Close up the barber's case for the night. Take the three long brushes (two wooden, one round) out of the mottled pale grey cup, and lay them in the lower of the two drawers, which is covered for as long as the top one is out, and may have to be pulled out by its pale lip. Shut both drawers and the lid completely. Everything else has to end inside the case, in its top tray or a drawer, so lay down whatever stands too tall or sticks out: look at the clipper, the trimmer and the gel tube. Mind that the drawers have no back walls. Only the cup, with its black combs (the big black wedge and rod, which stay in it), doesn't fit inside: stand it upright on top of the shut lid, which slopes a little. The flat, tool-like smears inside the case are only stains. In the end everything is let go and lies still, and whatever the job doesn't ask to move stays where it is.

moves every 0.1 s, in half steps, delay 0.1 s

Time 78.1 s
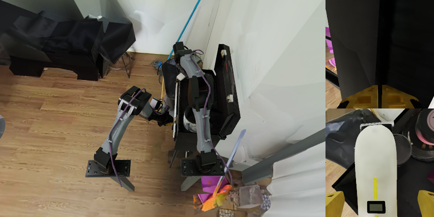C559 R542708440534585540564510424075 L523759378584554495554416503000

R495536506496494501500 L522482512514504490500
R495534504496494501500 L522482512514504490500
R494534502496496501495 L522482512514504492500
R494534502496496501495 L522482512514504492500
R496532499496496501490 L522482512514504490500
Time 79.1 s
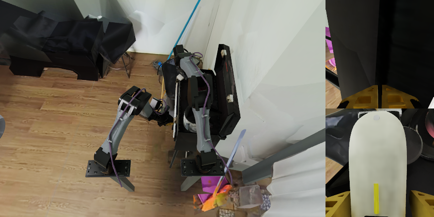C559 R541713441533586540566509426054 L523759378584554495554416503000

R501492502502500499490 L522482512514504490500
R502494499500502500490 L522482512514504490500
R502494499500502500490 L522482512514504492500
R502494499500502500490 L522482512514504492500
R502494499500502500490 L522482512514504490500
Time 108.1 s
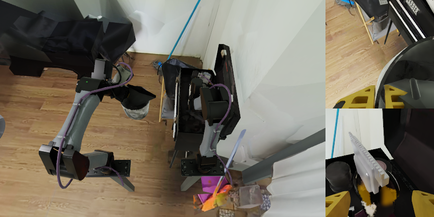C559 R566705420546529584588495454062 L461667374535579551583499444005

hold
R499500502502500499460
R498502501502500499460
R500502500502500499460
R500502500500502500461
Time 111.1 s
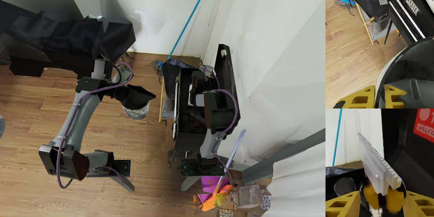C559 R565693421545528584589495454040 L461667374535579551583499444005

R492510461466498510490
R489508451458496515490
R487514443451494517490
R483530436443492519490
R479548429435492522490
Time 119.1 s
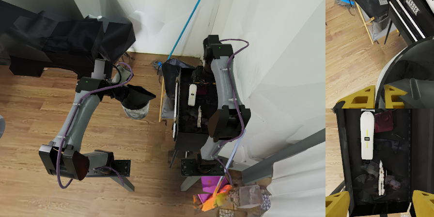C559 R554662386509595530599494489064 L461667374535579551583500444005

R579440512533494498500
R572462516530490501500
R558474524528486504500
R552484528526486505500
R542488527524488503500
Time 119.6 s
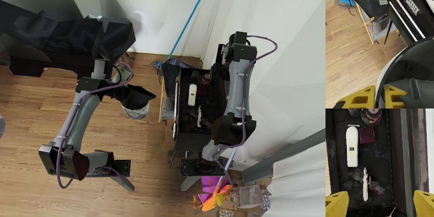C559 R571655384509592539599496487066 L461667374535579551583500444005

R530488529523488501500
R523486528523490499500
R521484527523490499500
R520484525523492499500
R520484525523494499500
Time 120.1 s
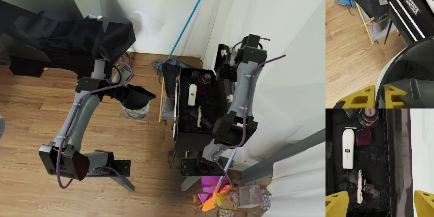C559 R577656384505591542599499490066 L461667374535579551583500444005

R518486526522494497500
R518484526522494497500
R518482524522496497500
R513480523520496496500
R509480522520496496500
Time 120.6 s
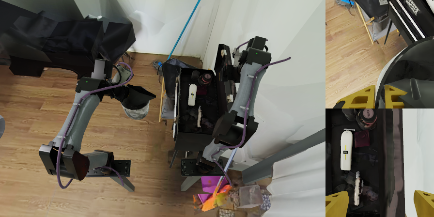C559 R581657384503590544600501491066 L461667374535579551583500444005

R505480524518496497500
R505480524518498497500
R505482524518498497500
R505480524518498497500
R506482521515498495500
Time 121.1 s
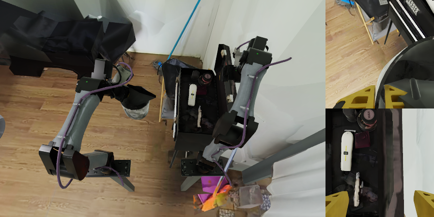C559 R581657385502589545600501492066 L461667374535579551583500444005

R505486517513500496500
R504490513510500497500
R503496510
R502498506
hold
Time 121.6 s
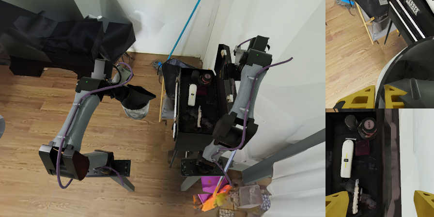C559 R581655387504586551600500493066 L461667374535579551583500444005

hold
hold
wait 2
R501524498
R501546498
R499562498
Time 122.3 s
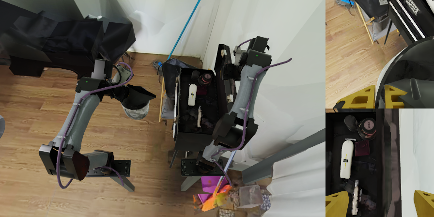C559 R581657387503586551600500493066 L461667374535579551583500444005

R500558506
R479534515507500496500
R455516518508500498500
R431506519506500498500
R401504517
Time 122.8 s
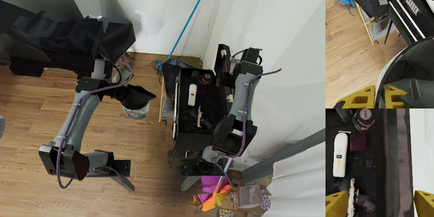C559 R580667386507587550600497491067 L461667374535579551583500444005

R407504516502496508500
R403510517503496511500
R405516516503500511500
R405518516503498510500
R398528516501498510500
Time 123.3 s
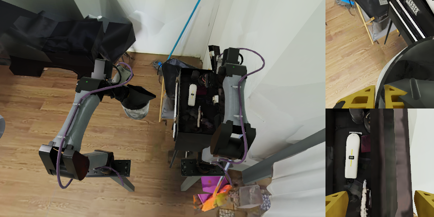C559 R566668387509586551600495492067 L461667374535579551583500444005

R402534515501500510500
R415532515502502508500
R419538514500504508500
R421544514502506506500
R429544513501506504500
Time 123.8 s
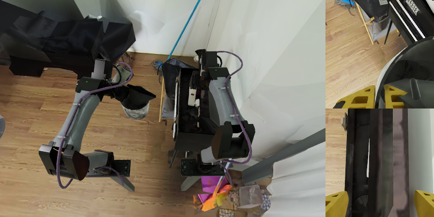C559 R549674389505586551600498495067 L461667374535579551583500444005

R429552513
R434558516499506502500
R448556516498508501500
R448562516498508499500
R453566516499508498500
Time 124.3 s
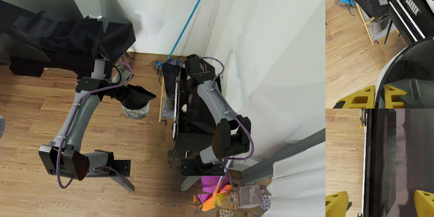C559 R536682389501586551600501496067 L461667374535579551583500444005

R455570516501508496500
R458572515501508496500
R467566514501508496500
R476556516503510495500
R488540514503508495500
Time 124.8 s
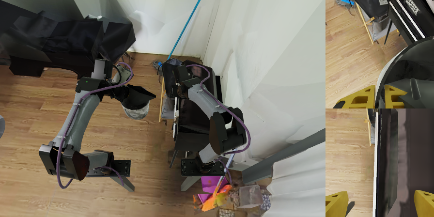C559 R527694389500587550600502496067 L461667374535579551583500444005

R492534515505508494500
R494534514504508493500
R493538511502508491500
R496534507500506492500
R500530506502506491500
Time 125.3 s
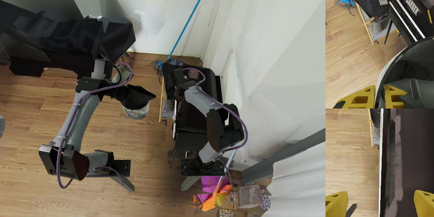C559 R524699390500586551600503496067 L461667374535579551583500444005

R502526508502508491500
R500530506502506491500
R498532507500506492500
R499534504499506490500
R501528504499506490500
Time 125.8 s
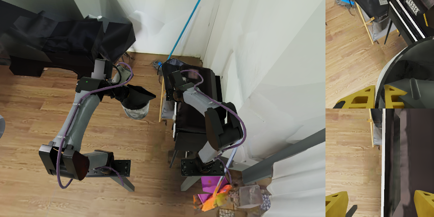C559 R522702391500585552600503495067 L461667374535579551583500444005

R504526501497506490500
R506528498495506491500
R508526498495506491500
R508526498495506491500
R509526495495506489500
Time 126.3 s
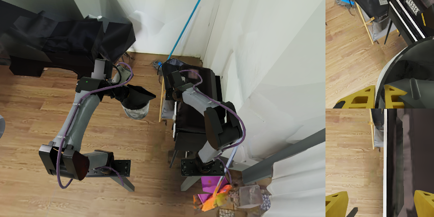C559 R522702392500585553600504495067 L461667374535579551583500444005

R511524495495506489500
R514522492493506492500
R514520492492504494500
R514518490492504494500
R513518488492504494500
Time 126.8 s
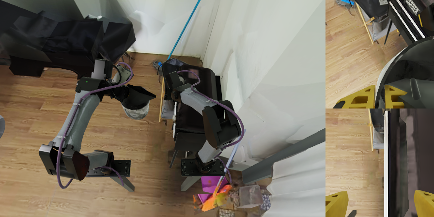C559 R521703393501584555600502495067 L461667374535579551583500444005

R513518488492504494500
R514516490492502494500
R514516490493502496500
R512516490493502496500
R513516488493502496500
R513518488490502495500
R513518488490502495500
R513516488491502497500
R512516490493502496500
R515490489493502496500
R517462488493502496500
R525436478493502496500
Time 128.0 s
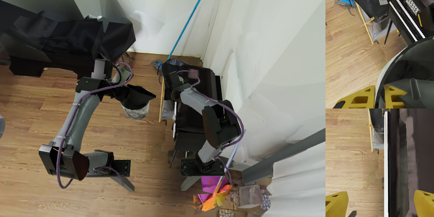C559 R521703393502584555600501494067 L461667374535579551583500444005

R531412470
R528400469
R528404456511496503500 L518500503499500502496
R531420443516494504500 L535500506
R539442428516494504500 L549498510499500504496
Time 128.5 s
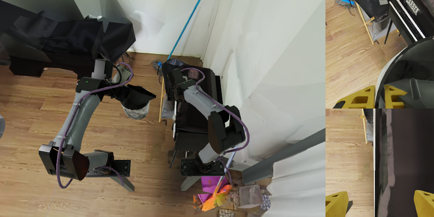C559 R526695385506587549600498492067 L462668374535579550583500444005

R542464418513492500500 L564494518
R543472420513492500500 L573488526506494505496
R539472423513490500500 L578484531506492506496
R527470452511492501500 L550484529507488504496
R525472453511490501500 L547484530507486504496
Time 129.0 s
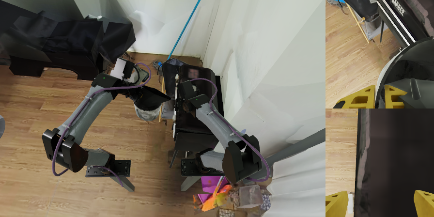C559 R534692369504585553600499493067 L478669374534582546579501439005

R527478444511490501500 L553486530507486504496
R534480425511490501500 L571486533508488506496
R523474445511490501500 L558490524507492504496
R521478446511490501500 L554488526507490504496
R525486438508488500500 L555484529507488504496
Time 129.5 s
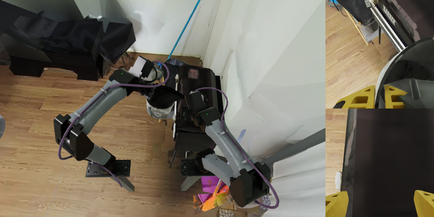C559 R540690358503582557600500495067 L492668377532583546579504439005

R533490421508488500500 L571482533508488506496
R524480442509490502500 L554492519506490505496
R520486442507488502500 L550500514502490508496
R522492435504486501500 L549500518503490510496
R524494422505486503500 L566494524505490511496
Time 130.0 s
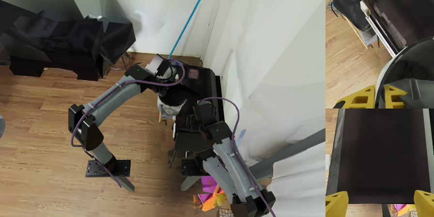C559 R547690347504580560600498495067 L505667381530582548580506440005

R521490423507484504500 L576502517505492509496
R513494431505482503500 L574512509502490512496
R504498444502480501500 L558516505502490512496
R489496464502478501500 L556520506502488512496
R478490482505474503500 L555524502502488512496
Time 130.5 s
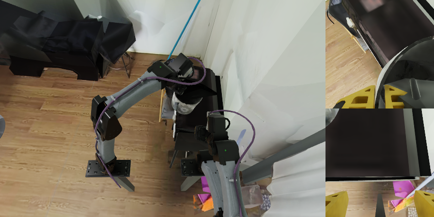C559 R556690335508579561599498490067 L524668383529582549579508439005

R469486495507472504500 L542520502503490511496
R475482499512480505500 L542526500503490511496
R478480503514482504500 L535526498503490511496
R482480501514486504500 L535524504503490511496
R486482502511490503500 L522520504503490510496
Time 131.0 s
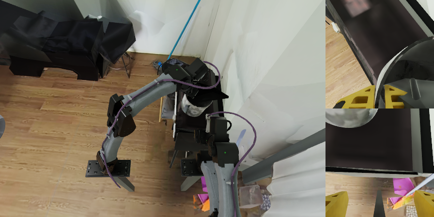C559 R554691333502579561600499498067 L536672382527583549579510440005

R490484503509494502500 L505526503503492510496
R495486504506496500500 L493528504503492510496
R501488504 L491530505505492511496
R503488503504504501500 L493534504505492511496
R503488503 L495534506507492508496
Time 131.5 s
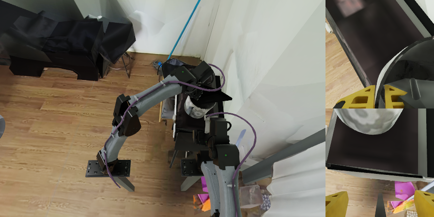C559 R552690333499578563600499502067 L540675382525584549580511440005

R499492502 L496530507506494506496
R501496502 L497528509506494505496
L495524510507494504496
L495518510507494504496
L492514509507494504496
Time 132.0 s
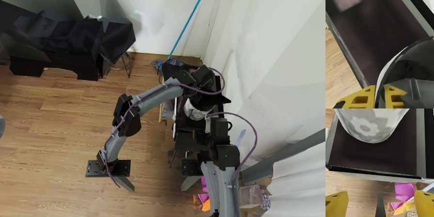C559 R552689333499577564600499503067 L540680382524584549580511441005

L487512504506494506496
L484512503505494509496
L482512501505496509496
L482512501505496511496
L482512501505496511496
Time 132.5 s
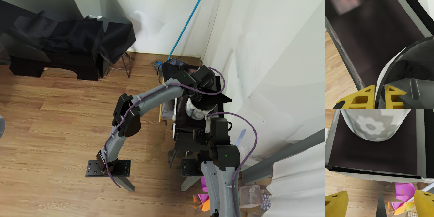C559 R552689333499577564600500502067 L541680382526583550581510442005

L482512501503496511496
L482512503503496511496
L482512503501498510496
L485512505501498510496
L485514505500498508496
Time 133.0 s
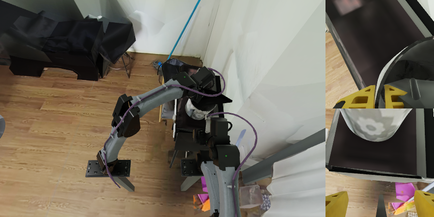C559 R552689333499577564600500502067 L541680382525582552581511443005

L488514502498500509496
L488514502498500509496
L490514501498500509496
L490514501498500509496
L490512501498500509496
L492512502498500507496
L492510502500500506496
L492510502500500506496
L492510502500500506496
L492510502500500506496
L492510502500500506496
L494510502
L494510500
L494510500
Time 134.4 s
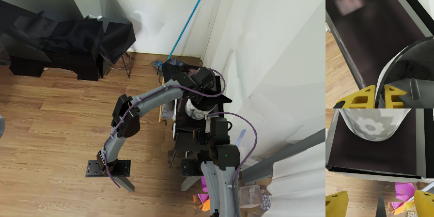C559 R552689333499577564600500502067 L541680382525582552581512443005

L494510500
L496510499
L496510499
L496510499
L496510499
L496510499
L496510499497500505534
L496510499497500505534
L507502496496502495523
L522482491495502483500
L526476490496502478500
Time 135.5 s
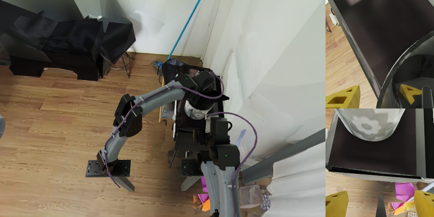C559 R552688333499577564600500502067 L537684383513583554580524444037

L526476490494502479500
L523454487494504479500
L522432483496502478500
L503406476497502482500
L486394467498502486500
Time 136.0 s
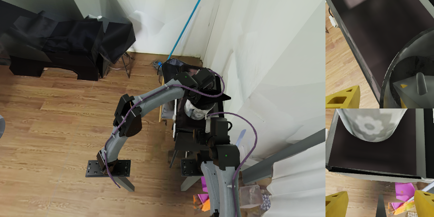C559 R552688333499577564600500502067 L537680383516583553580521443037

L454392453496502487500
L428380442498502486500
L424378442499502484500
L430388448501500483500
L460432466500502485500
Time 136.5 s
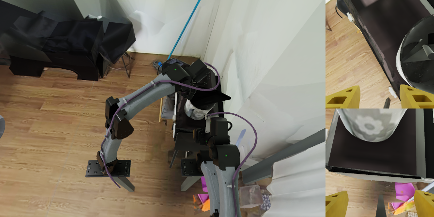C559 R552688333499577564600500502067 L526663376517583553580519444037

L487472477495502491500
L504492484496504493500
L509492489497504490500
L512490490497504490500
L514486492498504488500
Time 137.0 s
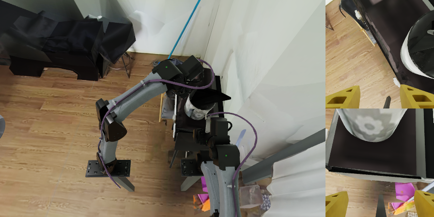C559 R552688333499577564600500502067 L521659373517584552580519444037

L513482494500502487500
L511482497501502489500
L508482498503500491500
L506482500504500493500
L504482501504500493500
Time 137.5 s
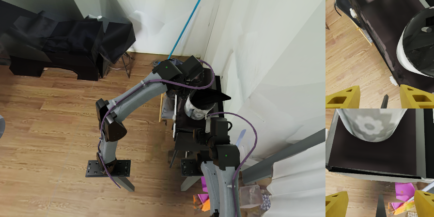C559 R552688333499577564600500502067 L522659372519584550580516442037

L504486501503500495500
L504492501
L502498501
L502498501
L502498501
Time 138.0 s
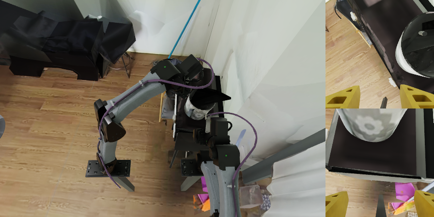C559 R552688333499577564600500502067 L523658372521583551580515442037

hold
hold
hold
hold
hold
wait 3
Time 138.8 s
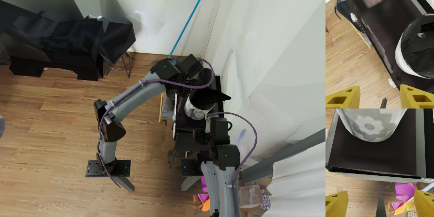C559 R552688333499577564600500502067 L523657373522583552580515442037

hold
hold
hold
hold
hold
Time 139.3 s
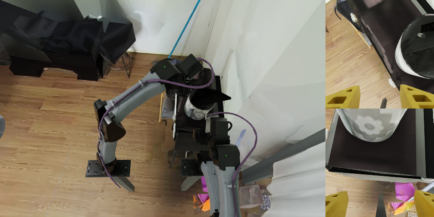C559 R552688333499577564600500502067 L523657373522583552580515442037

done
